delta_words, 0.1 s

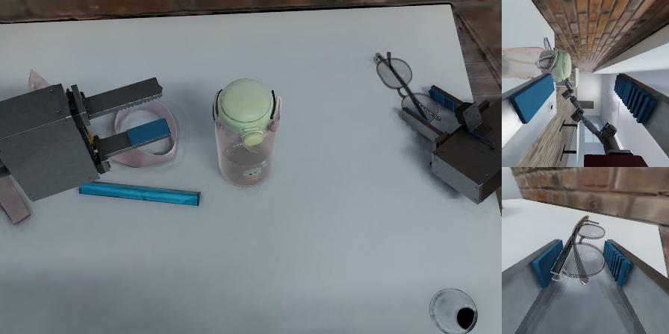R 258 855 519, -60 30 74, 78 -1 63, 49. L -110 646 385, 93 0 36, 0 -100 1, 74. Camera 870, 0 90 44, 100 0 0

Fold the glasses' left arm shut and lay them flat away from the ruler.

R left 2 down 3 near 2 tipaway 0 close 43 L right 0
